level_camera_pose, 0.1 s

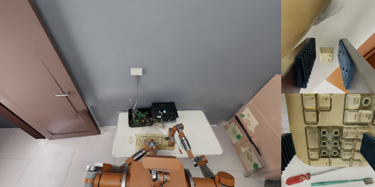R 308 1298 538, 0 100 0, 4 0 100, 70. L 92 1353 447, 1 100 -1, 60 -1 -80, 25. Camera 1374, 0 71 70, 100 0 0
R577824385500600500504500600070 L523838362501600499560499420025

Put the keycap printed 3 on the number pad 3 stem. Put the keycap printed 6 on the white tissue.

L522836362501600499560499420024
